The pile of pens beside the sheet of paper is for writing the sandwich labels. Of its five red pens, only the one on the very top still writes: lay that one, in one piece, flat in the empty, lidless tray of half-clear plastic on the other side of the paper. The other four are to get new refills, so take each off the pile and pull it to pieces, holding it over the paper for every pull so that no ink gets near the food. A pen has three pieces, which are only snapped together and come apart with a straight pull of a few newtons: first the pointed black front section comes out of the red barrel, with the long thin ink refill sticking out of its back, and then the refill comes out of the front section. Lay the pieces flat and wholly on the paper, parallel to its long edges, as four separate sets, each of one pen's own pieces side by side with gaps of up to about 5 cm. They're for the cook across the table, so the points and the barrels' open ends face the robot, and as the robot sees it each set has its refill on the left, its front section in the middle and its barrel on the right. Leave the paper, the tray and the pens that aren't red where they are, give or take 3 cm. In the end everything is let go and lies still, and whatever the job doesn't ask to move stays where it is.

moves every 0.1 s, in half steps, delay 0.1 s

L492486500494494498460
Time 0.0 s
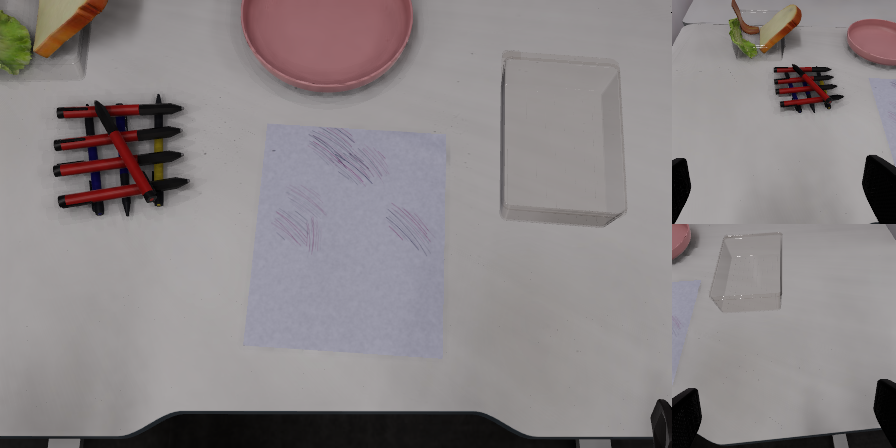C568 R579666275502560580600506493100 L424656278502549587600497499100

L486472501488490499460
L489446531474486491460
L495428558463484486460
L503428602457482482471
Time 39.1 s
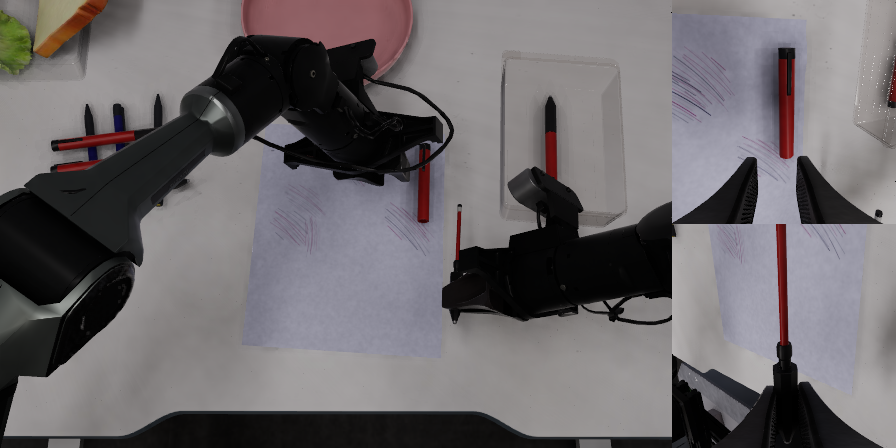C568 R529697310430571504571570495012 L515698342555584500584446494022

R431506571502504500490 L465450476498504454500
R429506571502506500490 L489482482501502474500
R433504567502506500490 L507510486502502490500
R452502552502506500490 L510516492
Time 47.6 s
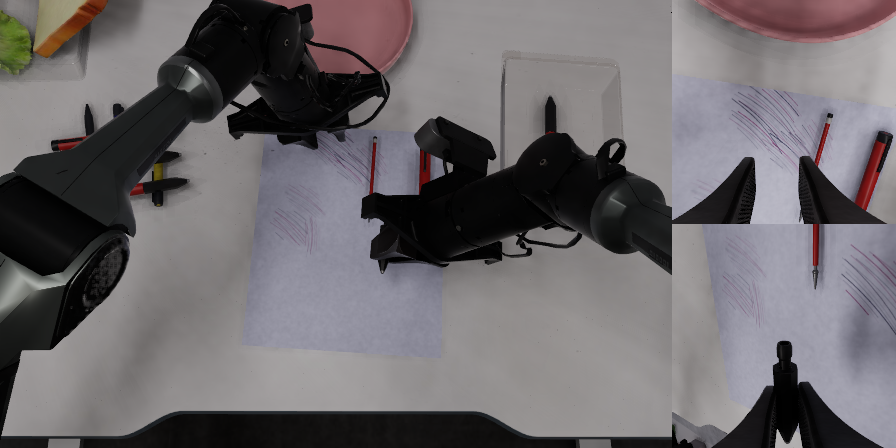C568 R514702326447585503584553492012 L496704357524597510594475523024

R539524604489500426490 L364486512489416513500
R543524606491502424490 L352488505485410515500
R538526584493502438490 L340486505481402513500
R531528561494502450490 L334486504478396511500
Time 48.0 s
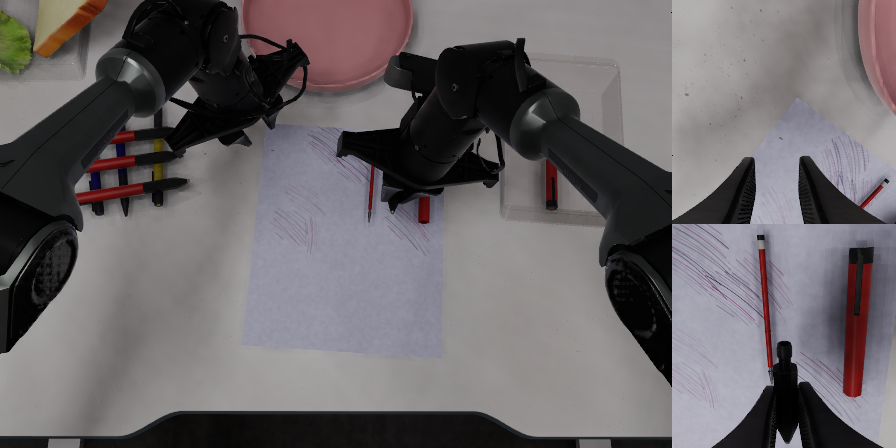C568 R519707342478598498597522490012 L478703359514598512577482561024

R509534528497500474490 L338482503478392503500
R490536508498498492490 L344478505478390497500
R490526498 L352488503476396495500
R492516498 L358498498476404497500
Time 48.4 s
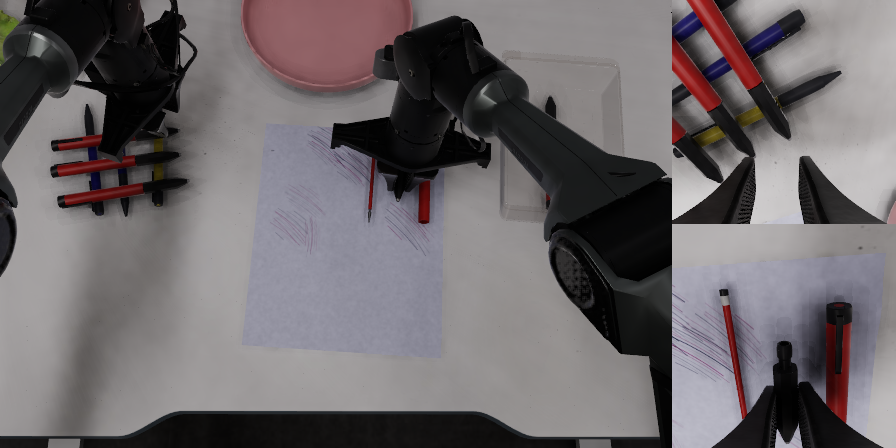C568 R520714347492599493599507489012 L449701361507600505522494597024

R494508502 L392500497480426497500
R494506502 L420502494484444497500
R494502502 L466508494490472496500
R496500502 L500512496496490496500
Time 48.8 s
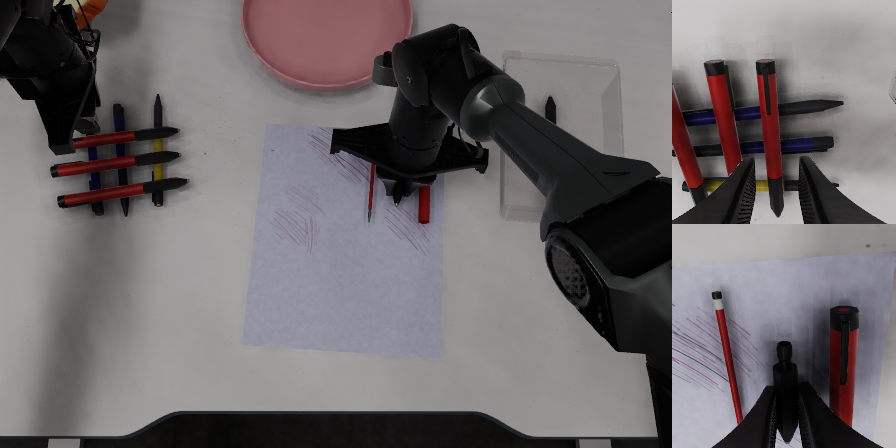C568 R520715347492600494599507489012 L434702362508600500487501599024

R496498500 L510508498
R494498500 L506506498
R494498502 L502504496
R494498502 L498504496
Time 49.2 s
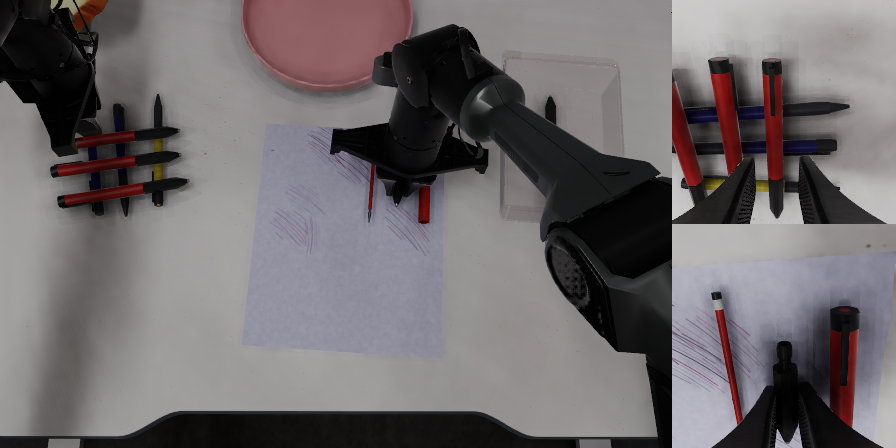C568 R520716347492600494599507489012 L436703361509600499487502599024

R496498502 L498504496
R496498502 L498504496
R494498502 L498504496
R496498500 L498504496
R496498502 L498502496
R494498500 L498502496
R494498500 L498502496
R494498502
R496498502
R494498500
R494498502
R496498500
R496498500
R494498502
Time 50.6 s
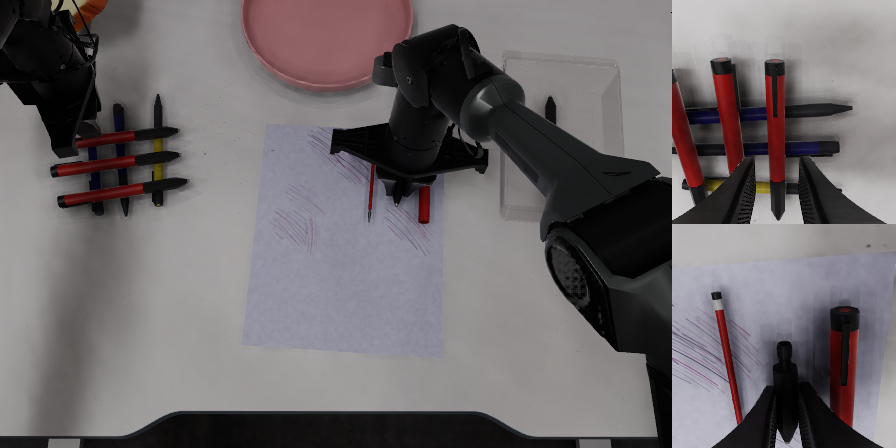C568 R520716347492600494599507489012 L436703361509600499487502599024

R494498502
R496498502
R496498502
R494498500
R496498502
R496498502
R494498500
R494498500502496500514
R496498502502496500506
R496498502
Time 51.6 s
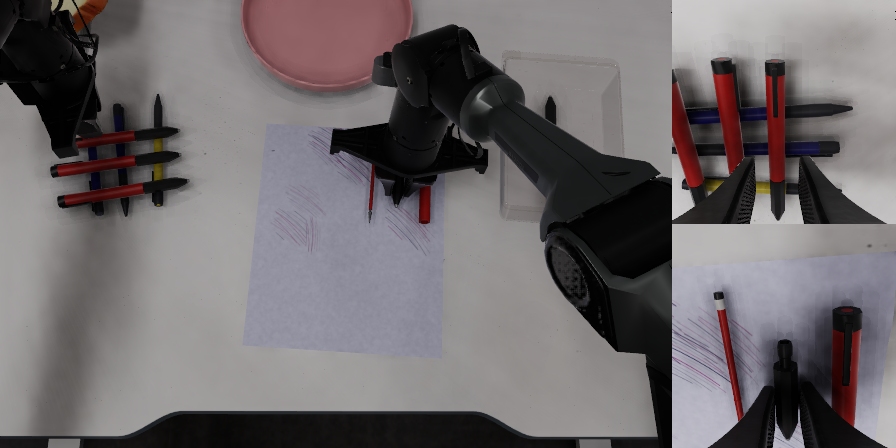C568 R520715347492599494599507489017 L436703361509600499487502599024

hold
hold
hold
hold
R506460506 L500514502
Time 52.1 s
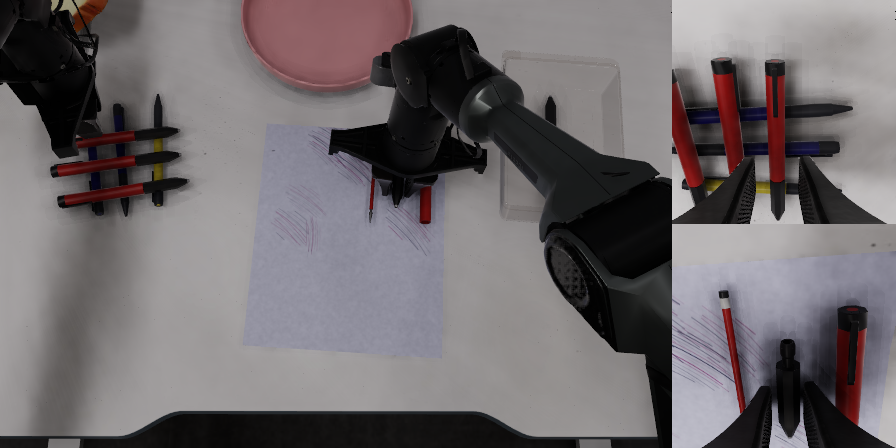C568 R520715347492599494599508489018 L436703361509600499487502599024

R514424509504500502500 L498530502502500502500
R508416492509502516500 L498542502
R497422472515504529500 L498546504
R481440443518506551500 L500538504
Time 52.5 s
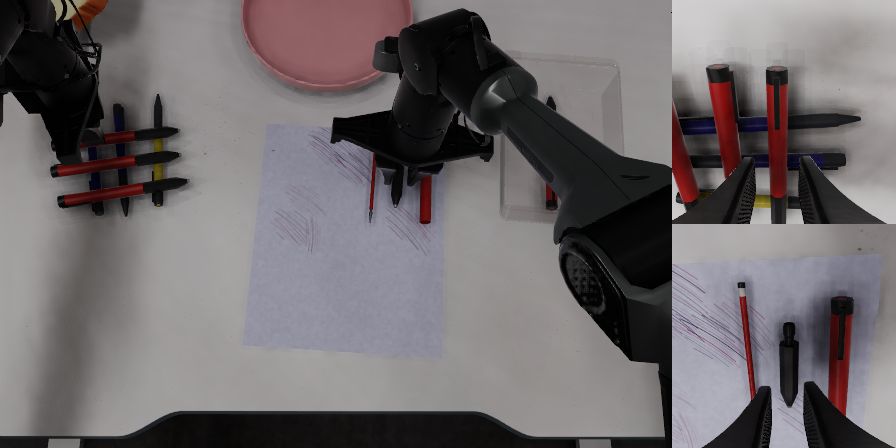C568 R520707346488599497599512491018 L436708361509600499486503599024

R467450425521506565500 L500530504
R462452422523506571500 L502522500
R461450426523508571500 L502518498
R465452440523508563500 L502514500
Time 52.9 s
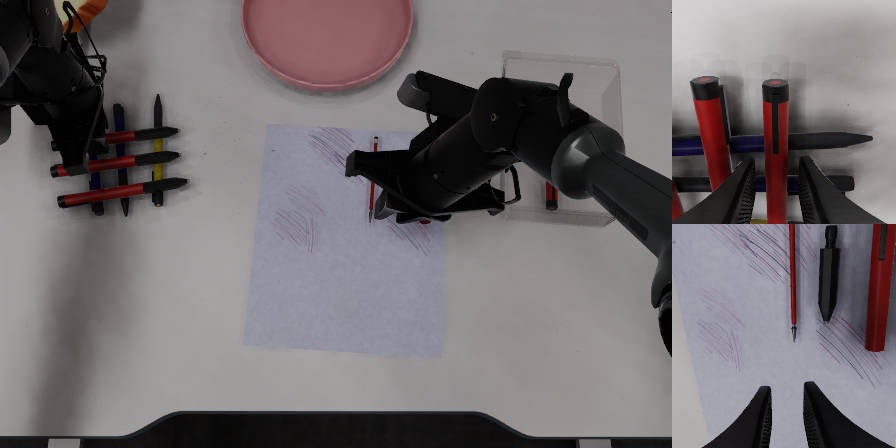C568 R515700331455589505589545492018 L435713360508600499486502599024

R472456451520508553500 L502508502
R478464465514506537500 L502504502
R483470475505502526500
R492492490503502512500
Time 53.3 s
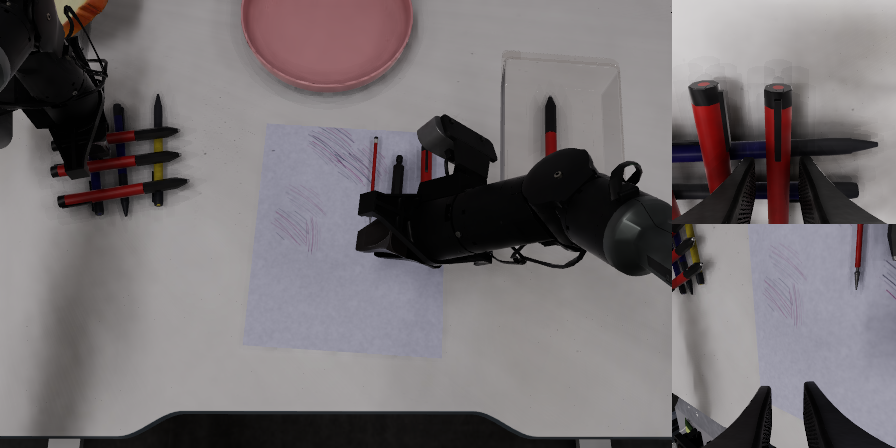C568 R510695322433573513573568494018 L435714360508600499485502599024

R498512496500502502500
R500512498
R502508500
hold
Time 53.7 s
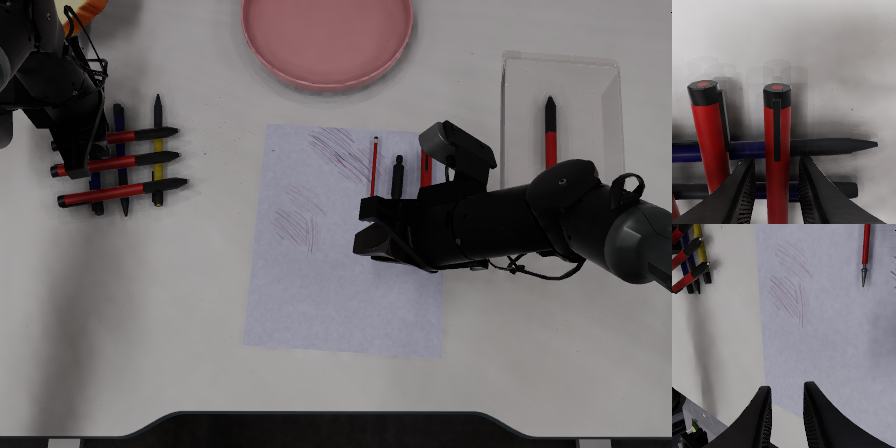C568 R510695322431571514571570494018 L435714360508600499485502599025

hold
hold
hold
hold
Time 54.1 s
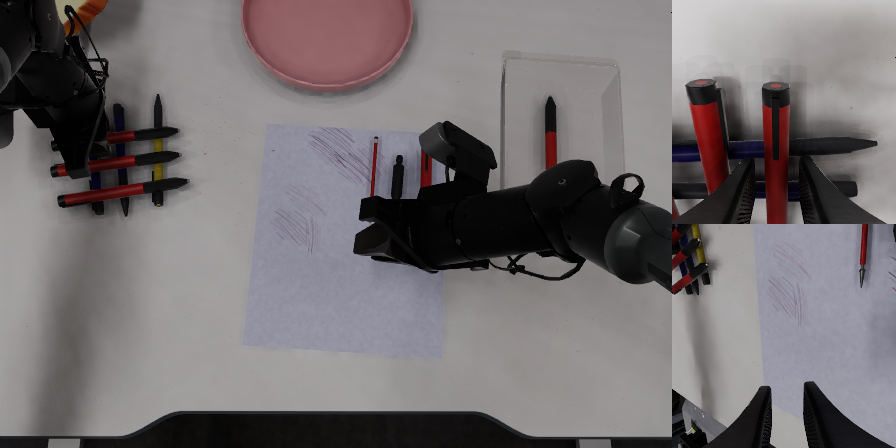C568 R510696321432572514572570494018 L435714361508600500486502599025

hold
R500500500500502500510 L500502500498500500475
R500500500500500500510 L500502500498500500475
R500500500500500500505 L498502500498500500489
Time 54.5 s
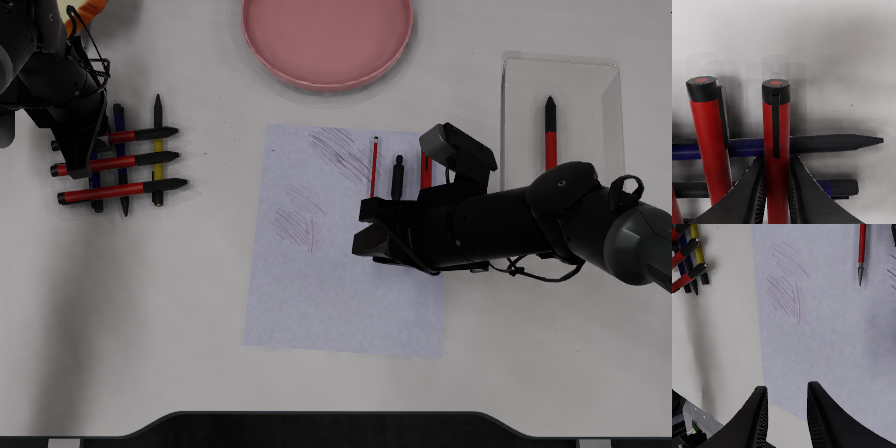C568 R510696321432572514571570493024 L436714361508600500486502599012

L498502500498500500489
L498500500498500500489
hold
L492470500500500502490
L484438503500498506490
L486424503502502506490
L490412498504504504490
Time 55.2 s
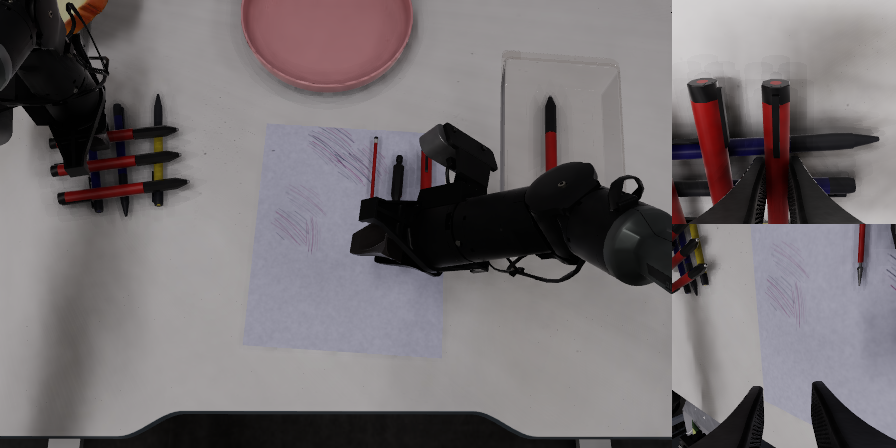C568 R510696321432572514571570493027 L435712361507600499487502599012

L526432495514520499490
L560456489522534495490
L597474480530562493490
L619478475538580492490
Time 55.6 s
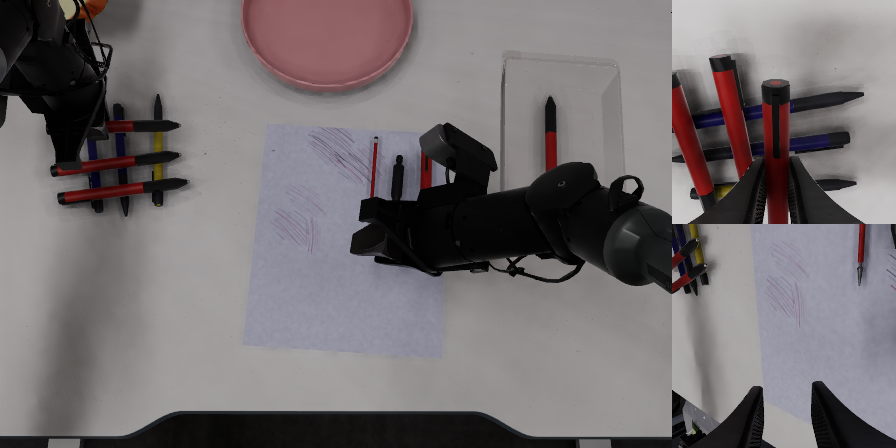C568 R510696321432572514571570493027 L441704358507600506505494600012

L633476470543590488490
L637472470545594482490
L631470472541590478490
L625468474537584474490
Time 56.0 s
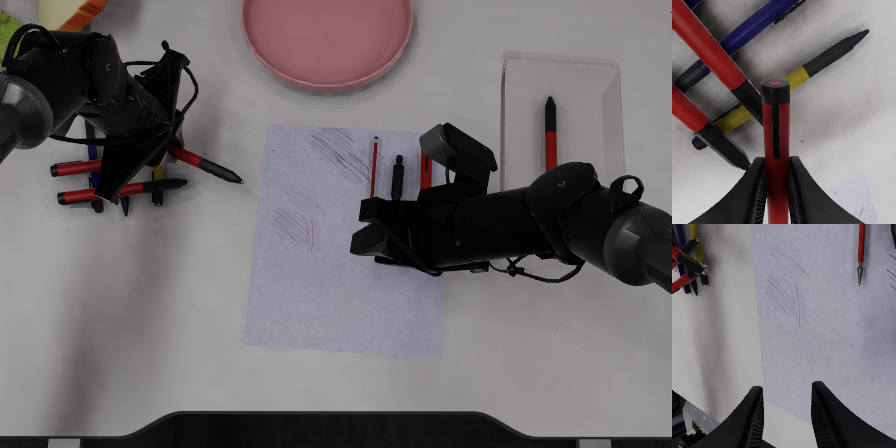C568 R510696321432572514571570493027 L461704352520596517549475584012

L621478464527582471490
L618488455517580469490
L624480458516584465490
L628472462518586459490
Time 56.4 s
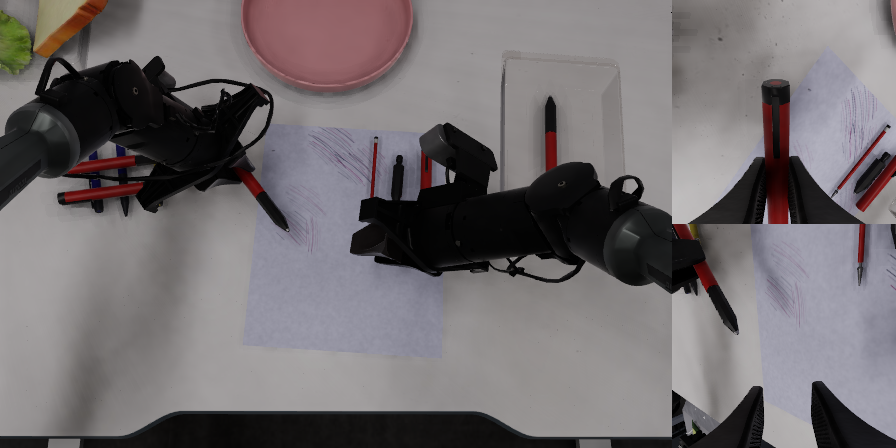C568 R510696321432572514571570493027 L480704346542589515575456549012

L630468462514588455490
L628464462512588455490
L605466465506572462490
L581468468503556470490
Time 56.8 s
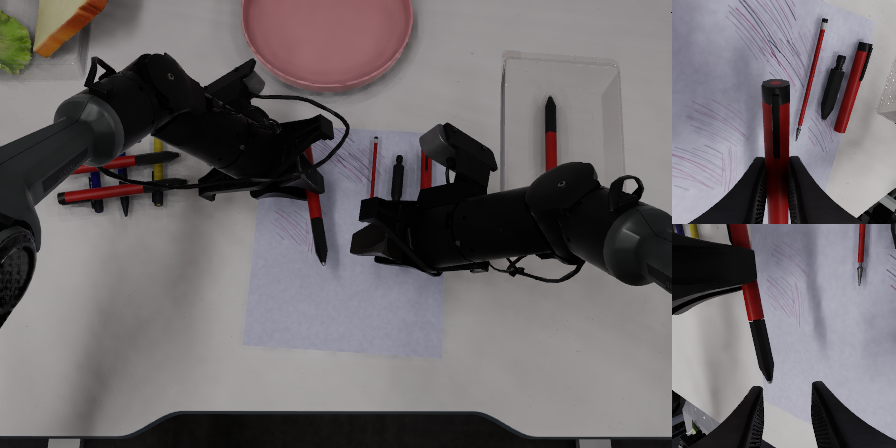C568 R510696321432572514571570493027 L501703340564577492577436504012

L547480480499530482490
L526492491500512490490
L514490497500502494490
L510484502500500494490
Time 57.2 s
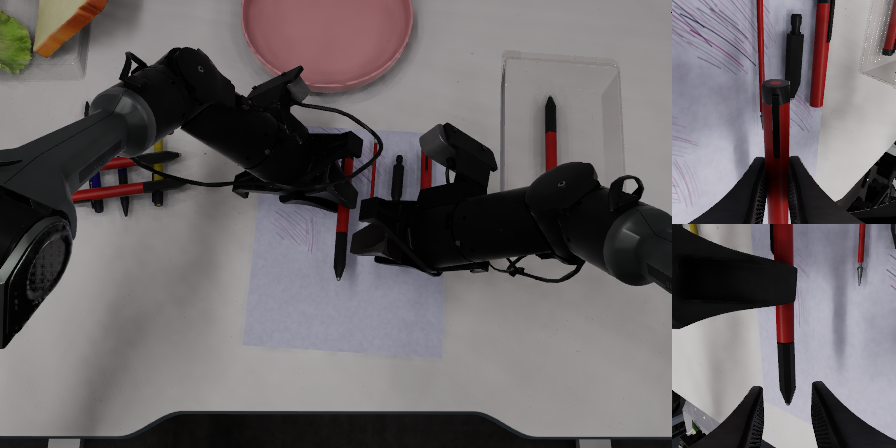C568 R510696321432572514571570493027 L506704337566573484574432495012

L508480502502500494490
L508480502502500494490
L508480502
L508480502
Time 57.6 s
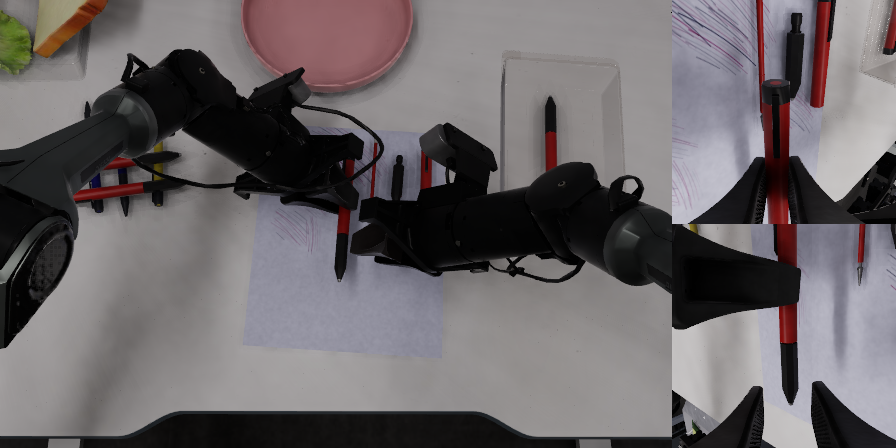C568 R510696321432572514571570493027 L506704337566573484573432495012

L508480502
L506482502
L504484502
L504486500
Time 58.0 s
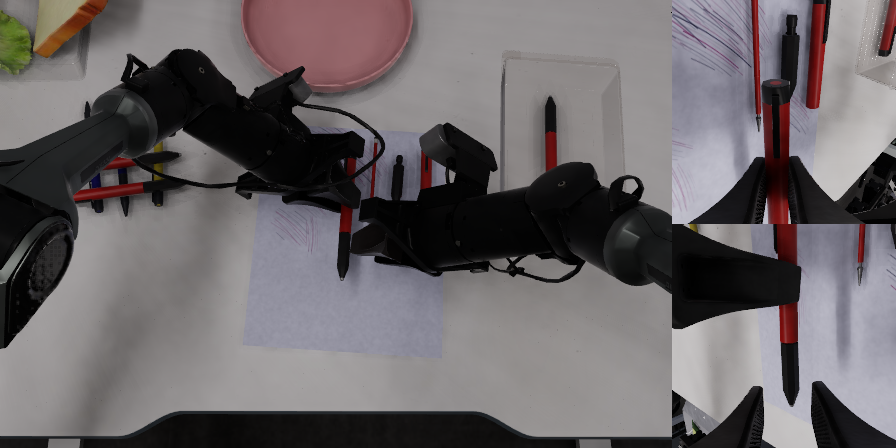C568 R510696321432572514571570493027 L507704337567572484573431496012

L502486500
L502488500
L502488500
L502488500
L502488500
L502488500
L502488500
L502488500
L502490500
L502492500
L502496500
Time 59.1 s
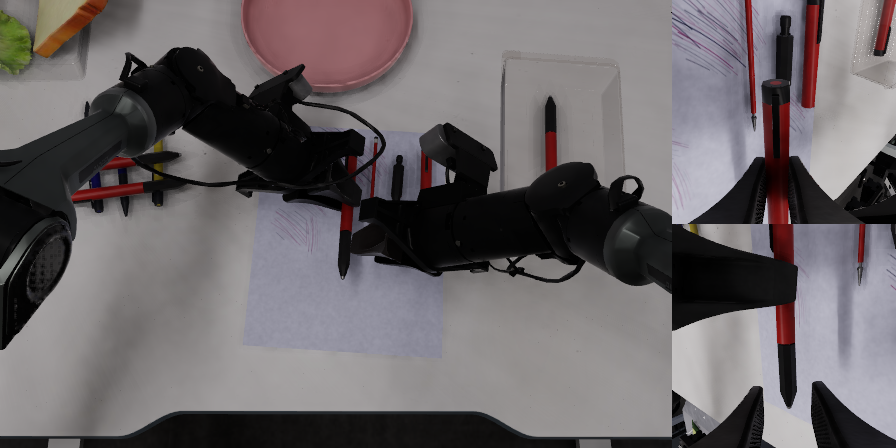C568 R510696321432572514571570493027 L507703337568572484572431495012

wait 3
R494494508502500502500
R491490516504500502500
R479504517
R471520515
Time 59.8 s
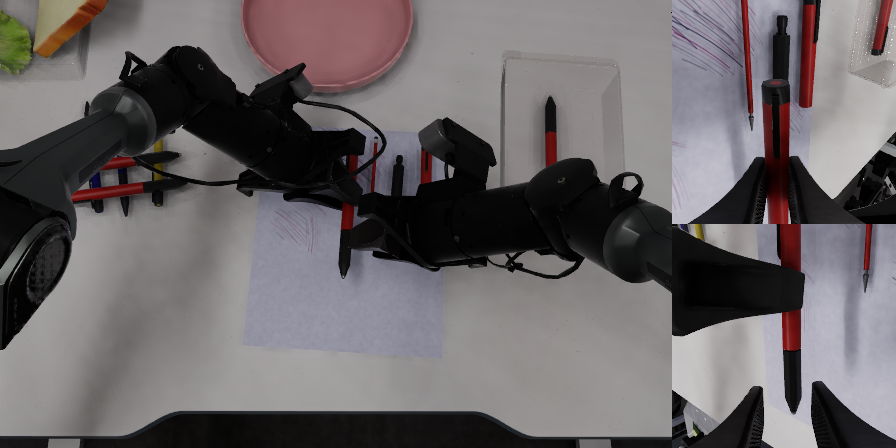C568 R509695323431571515571570495027 L507702337568572484572431495012

R468532511
R471532513500504500500
R481524513
R486516511
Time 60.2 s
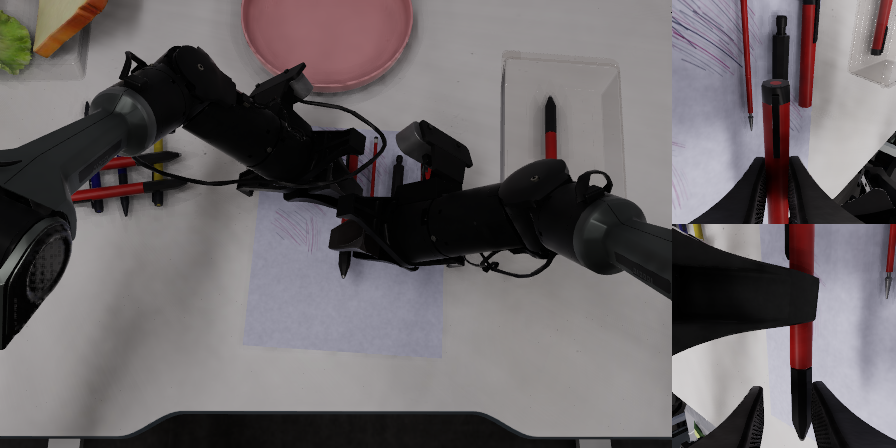C568 R504699324430570514570571494027 L507702337568572484572431495012

R496518500500502496500
R500524492
R502522492 L504498498
R502520492 L504498498
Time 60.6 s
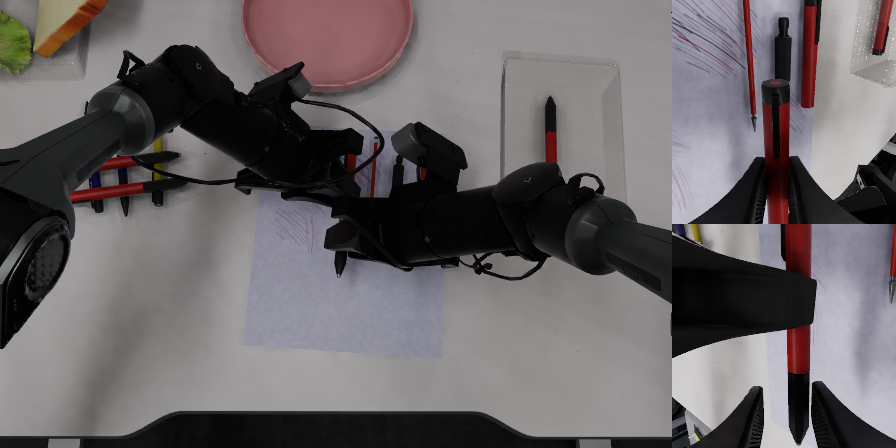C568 R503701324430570515570571494027 L507702337568572484572431495012

R504514496
R504512498 L496500502
R504512498 L496500502
R504512498 L496500502
R504512498 L496500502
R504512498 L496502502
R504512498 L496502502
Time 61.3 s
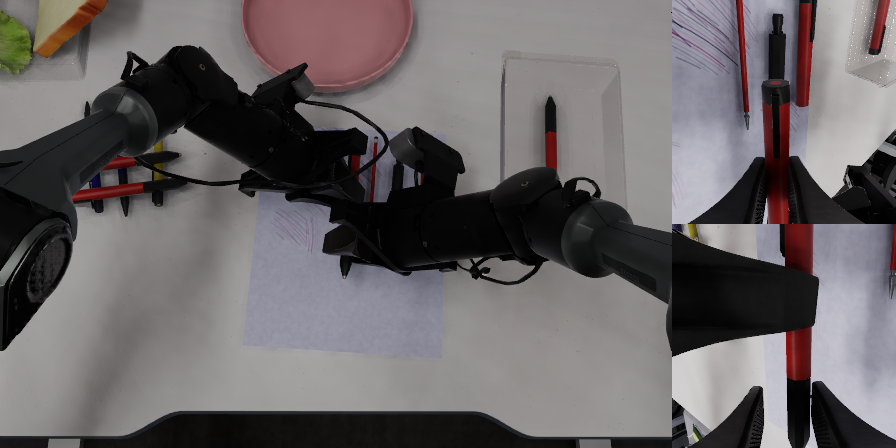C568 R503701323431571515571571494027 L508702337568571484572430495012

R504510498 L496502502
R502506500
hold
hold
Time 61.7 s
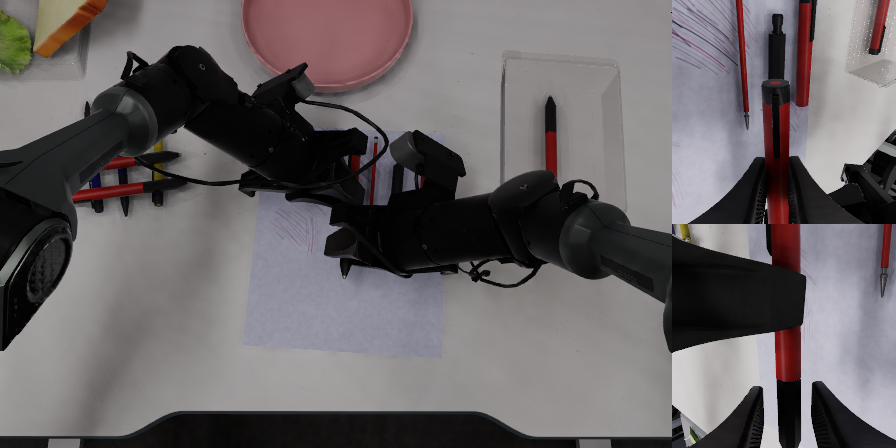C568 R504703323432571515571570493027 L508702337568571484572430495012

hold
R500500500498500500473
R500500500498500500473
R500500500498500500487
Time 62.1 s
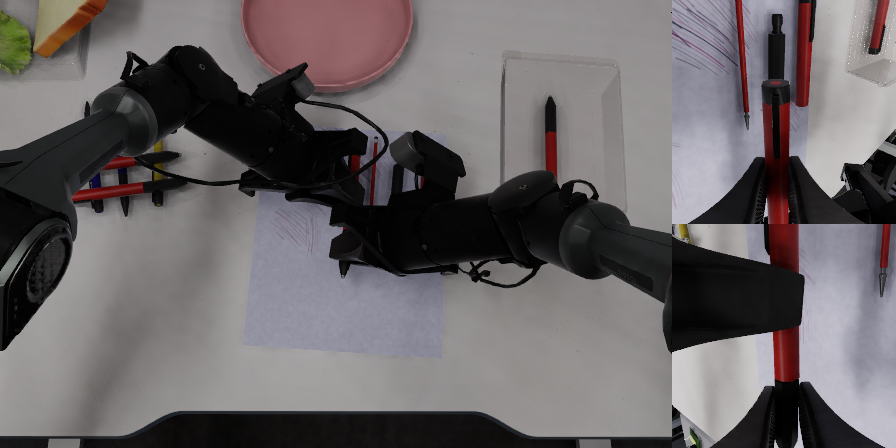C568 R504703323432572515571570493012 L508702337568571484572430495012

R500498500500500500488
R500498500500500500489
R500498500500500500489
R495500478494490500490 L493480526508494498490
R488500457490482502490 L488460553516488495490
R486502449490480504490 L487458561518486495490
